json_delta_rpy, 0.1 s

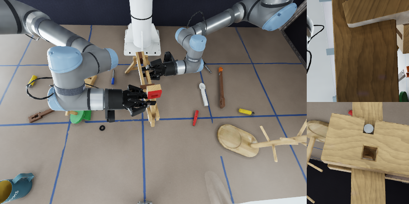R 592 34 249, -8 96 -26, -96 -14 -22, 31. L 381 6 150, 15 -99 2, 11 0 -99, 45. Camera 807 5 703, -41 7 -91, 6 100 5

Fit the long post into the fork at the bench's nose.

{"right": {"position": {"x": -0.7, "y": -0.2, "z": -0.2}, "rotation": {"roll": 0.1, "pitch": -0.4, "yaw": 0.0}, "grip": 0.00}, "left": {"grip": 0.06}}
